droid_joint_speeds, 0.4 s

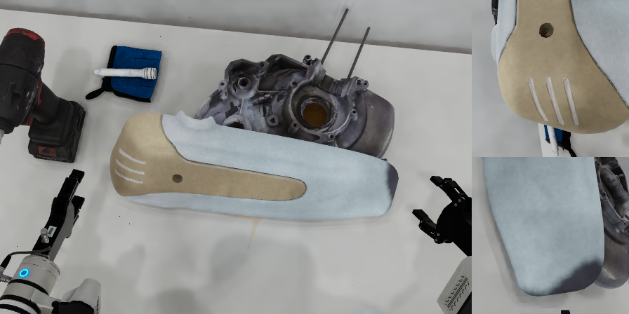R joints 54 81 -71 84 124 87 -231, 351 -320 112, 72 37 -59, 69 -23 69, 62. L joints 34 -103 118 104 -47 -4 124, 335 268 131, 87 -12 -48, -45 19 -87, 61. Camera 170 -2 934, 28 1 -96, 4 -100 0

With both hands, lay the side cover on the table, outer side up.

[0.08, 0.03, -0.07, 0.19, 0.07, -0.02, -0.29, 0.00, -0.35, 0.34, -0.10, 0.03, -0.23, -0.39, -0.19, 0.00]
